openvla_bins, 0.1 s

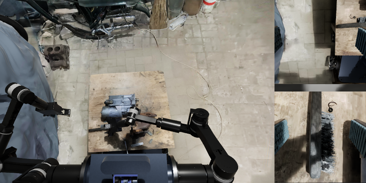R -241 271 1272, -58 25 78, -14 -97 21, 73. L -471 151 1052, 2 36 93, 100 -5 0, 84. Camera 1346, -2 -37 -93

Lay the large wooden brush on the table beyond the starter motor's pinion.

126 128 131 128 128 128 220 128 128 128 128 128 128 255
